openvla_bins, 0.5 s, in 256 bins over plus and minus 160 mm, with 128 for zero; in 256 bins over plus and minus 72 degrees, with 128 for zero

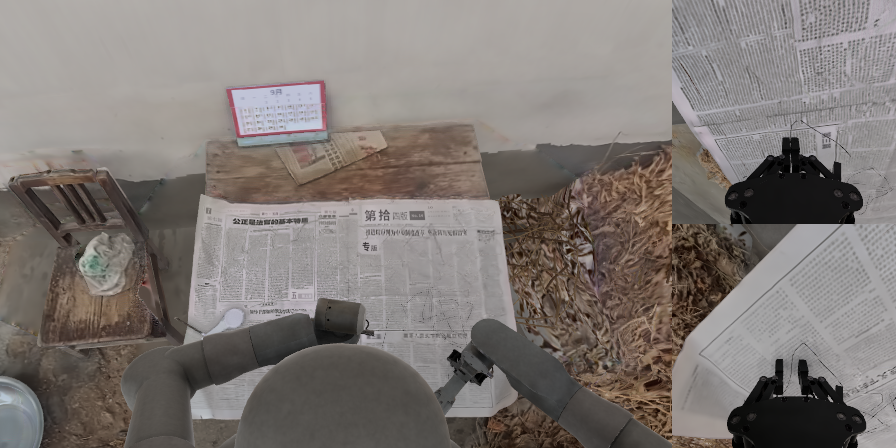R 285 336 1249, 2 44 90, -74 -60 30, 16. L 36 285 1236, 11 46 88, 18 -88 43, 1. Camera 1293, -1 -44 -90

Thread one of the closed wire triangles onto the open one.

125 130 131 128 128 128 56 128 128 128 128 128 128 0
